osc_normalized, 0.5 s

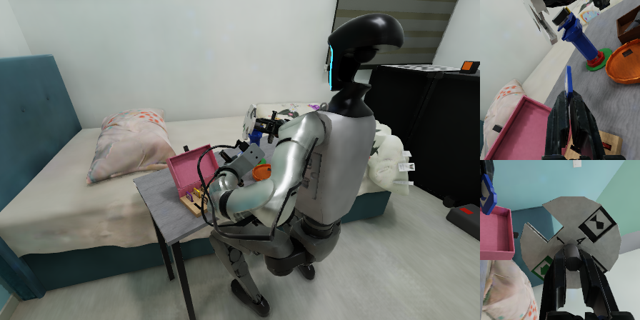R 234 67 326, 23 92 31, -1 -32 95, 15. L 195 172 247, 70 -71 -4, -51 -46 -72, 4. Camera -272 501 563, 70 -51 -49, -59 -81 0

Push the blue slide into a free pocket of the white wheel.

[0.000, 0.000, 0.000, 0.000, 0.000, 0.000, 1.00, -0.060, -0.088, 0.092, -0.546, 0.109, 0.139, 1.00]
